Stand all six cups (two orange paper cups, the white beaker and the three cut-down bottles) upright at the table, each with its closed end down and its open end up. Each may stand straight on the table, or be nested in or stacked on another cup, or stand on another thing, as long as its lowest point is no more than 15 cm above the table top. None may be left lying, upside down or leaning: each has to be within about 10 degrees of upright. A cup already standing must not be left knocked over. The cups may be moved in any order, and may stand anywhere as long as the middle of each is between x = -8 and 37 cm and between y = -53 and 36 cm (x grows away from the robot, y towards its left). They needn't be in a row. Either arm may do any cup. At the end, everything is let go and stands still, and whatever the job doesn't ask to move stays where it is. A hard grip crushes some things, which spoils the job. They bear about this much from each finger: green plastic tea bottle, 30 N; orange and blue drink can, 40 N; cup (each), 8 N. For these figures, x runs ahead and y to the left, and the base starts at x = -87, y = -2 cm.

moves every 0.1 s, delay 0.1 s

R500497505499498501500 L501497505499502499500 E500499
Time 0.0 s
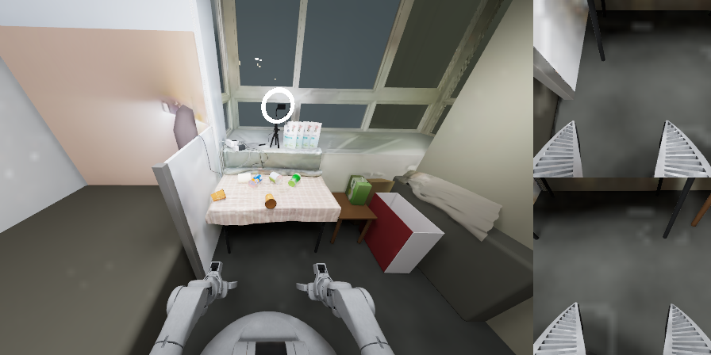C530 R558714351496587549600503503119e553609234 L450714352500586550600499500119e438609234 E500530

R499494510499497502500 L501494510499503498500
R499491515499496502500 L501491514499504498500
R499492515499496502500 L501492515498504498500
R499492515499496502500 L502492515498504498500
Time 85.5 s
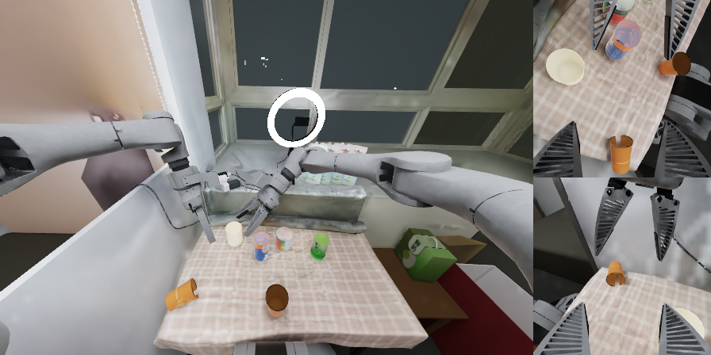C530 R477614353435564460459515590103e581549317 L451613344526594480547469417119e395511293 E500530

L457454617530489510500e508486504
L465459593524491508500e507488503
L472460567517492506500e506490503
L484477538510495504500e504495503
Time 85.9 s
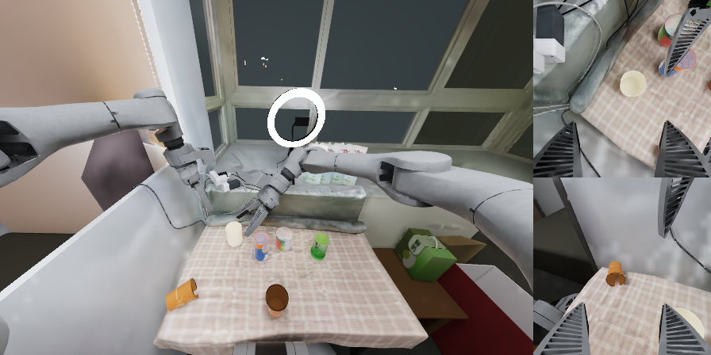C530 R477614353435564460459515590103e581549317 L438600375517598509558498418119e396508294 E500530

L493488517505498501500
hold
hold
hold
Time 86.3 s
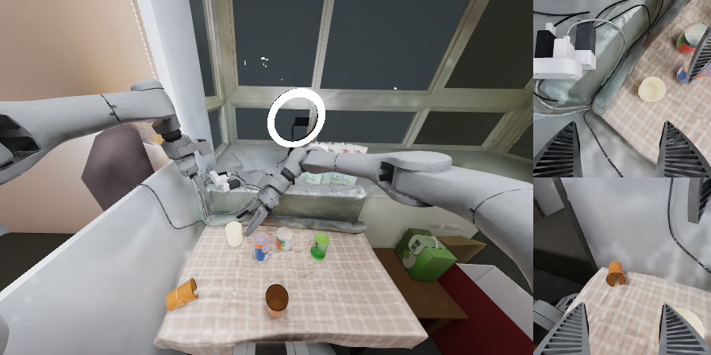C530 R477614353435564460459515590103e580549317 L435595382514598516560504420119e397507294 E500530

hold
R492504497500500499500e495500501
R470515488501499497500e483502504
R445530473502498493500e467504505
R427543456505496490500e454505505
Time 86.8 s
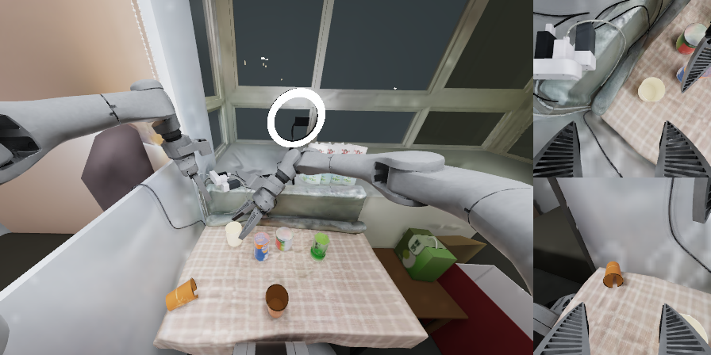C530 R469617350436566461459514590103e576549318 L435595382515598516560504420119e397507294 E500530

R422552441508494488500e446506502
R426553433511492488500e442506498
R436549432513491489500e443506493
R449541437514491492500e449505490
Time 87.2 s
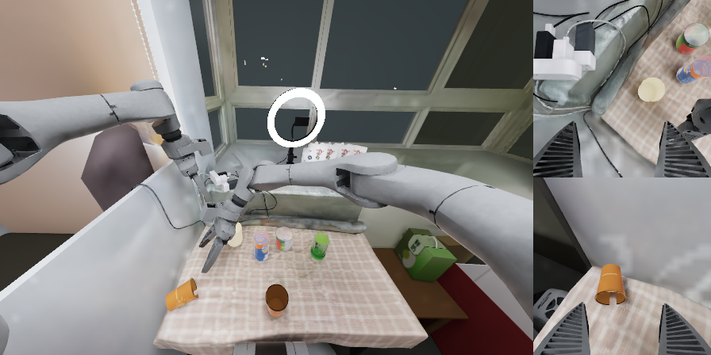C530 R440637330450580467455508589103e556551318 L435595382515598516560504420119e397507294 E500530

R463530448512492494500e460504490
R479518466508495496500e474503492
R492508485503498498500e489502496
R500504496
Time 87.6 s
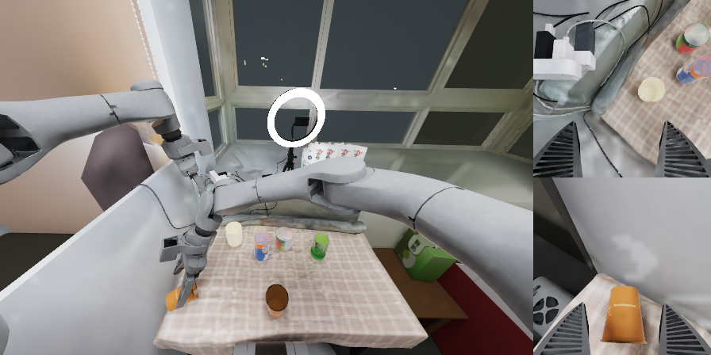C530 R427647313458587475448499585103e542552315 L435595382515598516560504420119e397507294 E500530

R501503500
R501503500
R501502500
R502502500
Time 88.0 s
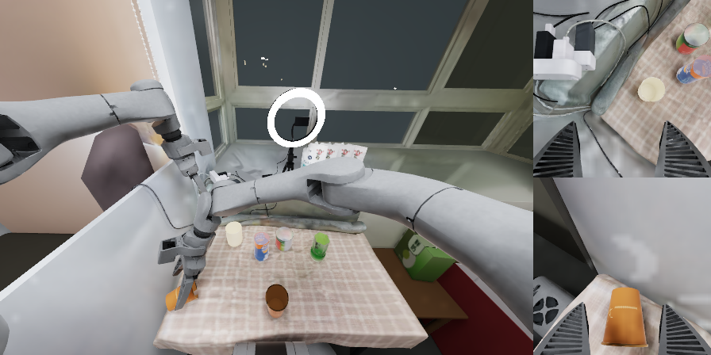C530 R427647312458587476448499585103e542552315 L435595382515598516560504420119e397507294 E500530

R502502500
hold
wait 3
R500504500
R500508501
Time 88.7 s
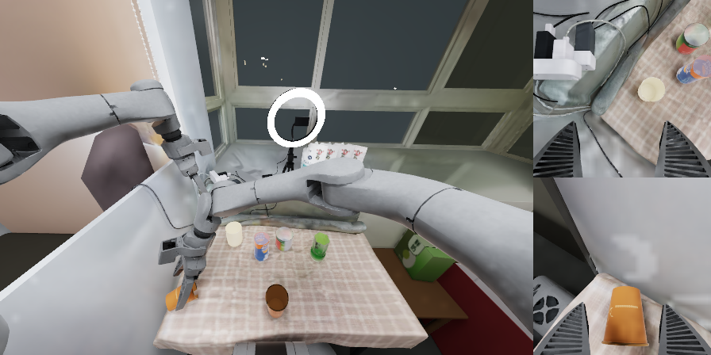C530 R428648312459588476448499585103e542552314 L435595382515598516560504420119e397507294 E500530

R500509501
R499508500
R498507499
R498504498
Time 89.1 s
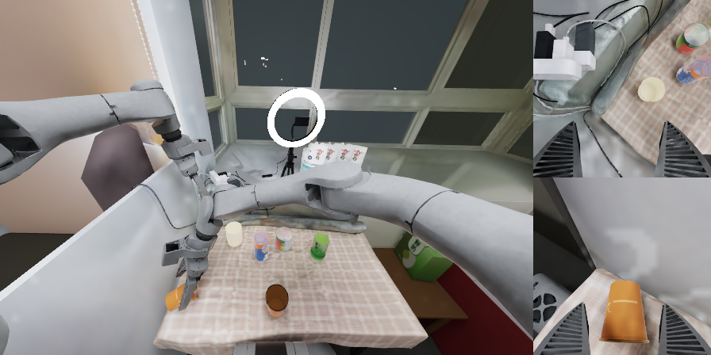C530 R428652314459588476448499586103e541554314 L435595382515598516560504420119e397507294 E500530

R498503499
R498504500
R499505500
R499505499e502509497
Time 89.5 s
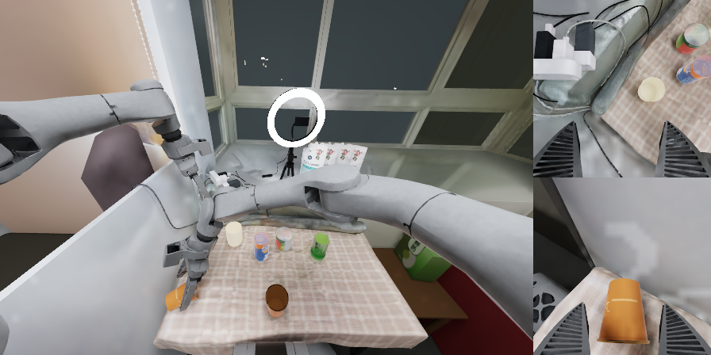C530 R428654314459588476448499586103e541555313 L435595382515598516560504420119e397507294 E500530

R498504499500500501500e502509497
R499504498
R499503500
R498502501
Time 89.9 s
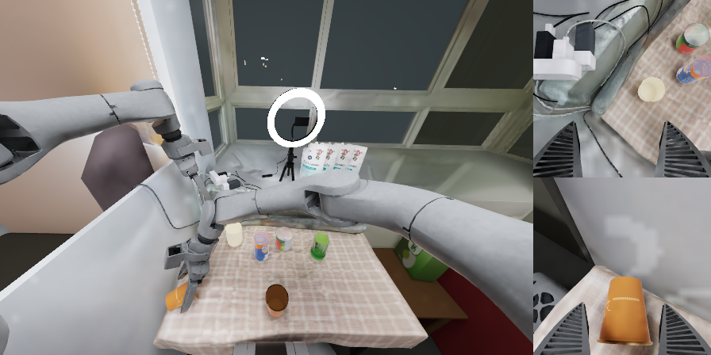C530 R428656313459588476448499586103e541558312 L435595382515598516560504420119e397507294 E500530

R498502501
R498502500
R497501500
R497501500501500501476
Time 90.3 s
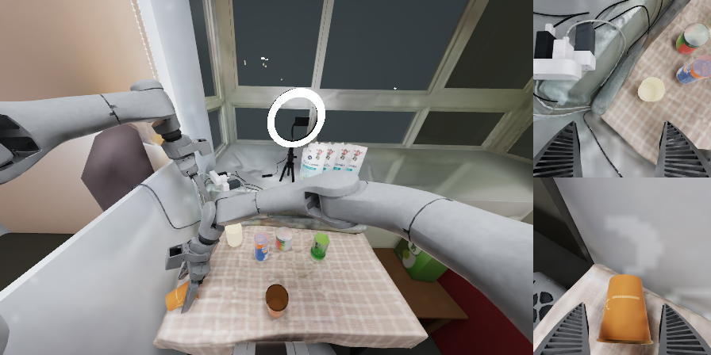C530 R429657314459588476449500586103e541559312 L435595382515598516560504420119e397507294 E500530

R498502500500500501476
R499502500500500500489
R499502500
R498502499e500507497
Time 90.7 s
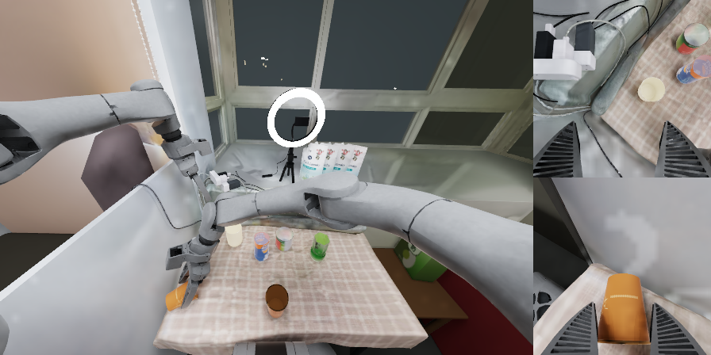C530 R428658314458588476449499586077e541559312 L435595382515598516560504420119e397507294 E500530

R499503500e501508497
R499503498
R500502500
hold
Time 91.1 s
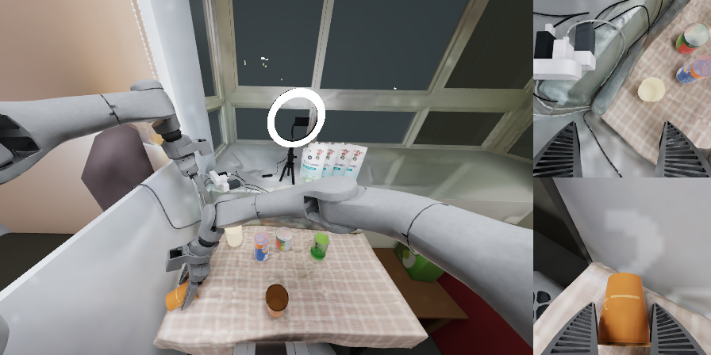C530 R428659314459588476449499586077e541561311 L435595382515598516560504420119e397507294 E500530

hold
R498499499
R498499499
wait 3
R499499500500500501490
R499499500500500501490
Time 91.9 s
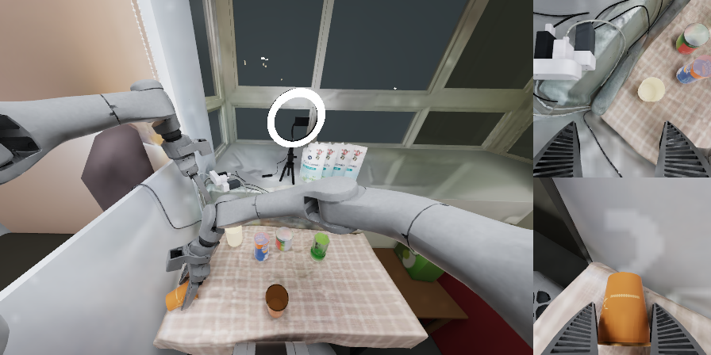C530 R428659314459588476449499586075e541561310 L435595382515598516560504420119e397507294 E500530

R500500500500500500494
hold
hold
hold
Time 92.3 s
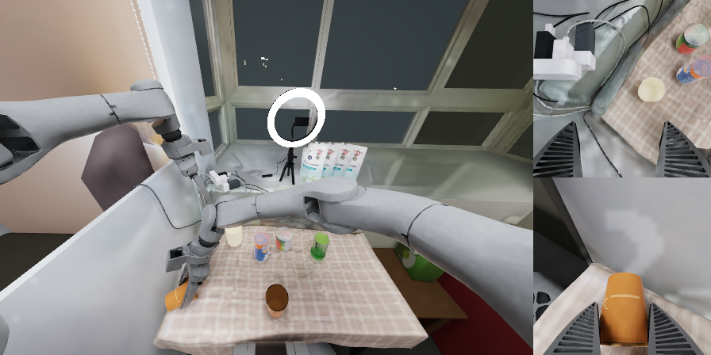C530 R428659314458588476449499586070e542561311 L435595382515598516560504420119e397507294 E500530

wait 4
R500494501504496502500
R500488501508492505500
R500488502511489506500
R502492503512488507500
R501494503513487507500
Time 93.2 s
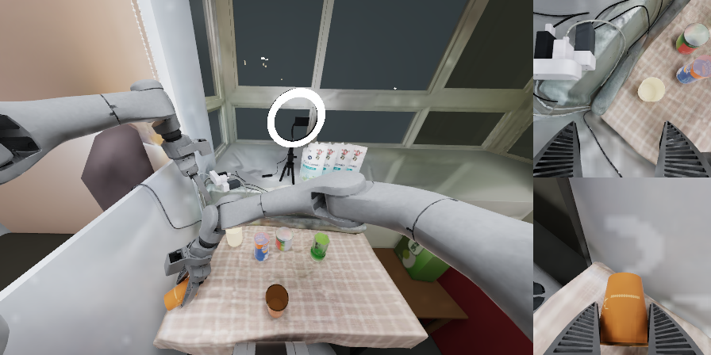C530 R428656314455587481440486578070e546559313 L435595382515598516560504420119e397507294 E500530

R502494502513487506500
R502494502513487506500
R502495503513487506500
R502495503513488505500
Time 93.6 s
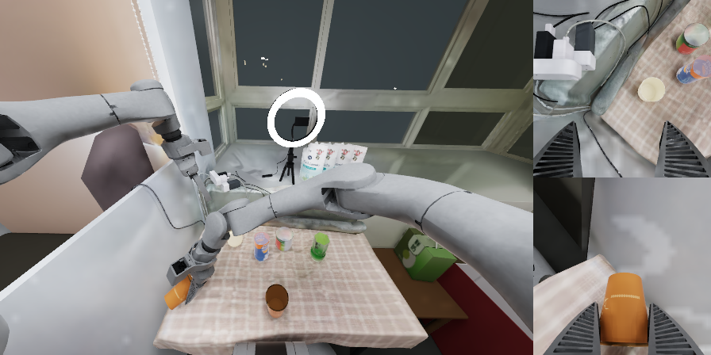C530 R429654315450586488429467562069e552555316 L435595382515598516560504420119e397507294 E500530

R502495503513488505500
R503495503514487504500
R503496504514487504500
R503495503514488504500
